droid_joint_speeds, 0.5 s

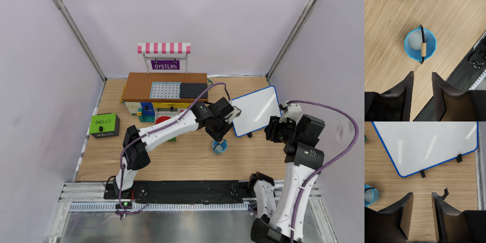R joints -26 40 55 -52 -21 -16, 207 -351 234, 82 -1 -57, -1 -100 1, 31. L joints -62 119 116 -56 6 -13, 206 -141 169, 14 -50 -86, -80 -57 20, 26. Camera -116 13 863, 51 2 -86, -1 -100 -2

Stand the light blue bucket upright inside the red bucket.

[0.00, 0.00, 0.00, 0.00, 0.00, 0.00, 0.64, 0.00, 0.00, 0.00, 0.00, 0.00, 0.00, 0.69]
